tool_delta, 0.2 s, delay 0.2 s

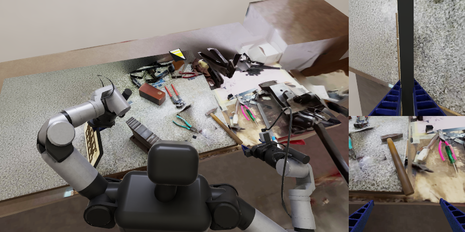R 425 949 494, -26 59 77, 95 0 32, 103. L -366 896 525, -52 85 3, 82 49 29, 18. Camera 1075, 2 82 57, 100 -2 0

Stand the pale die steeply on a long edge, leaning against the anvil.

L491529470495492484482
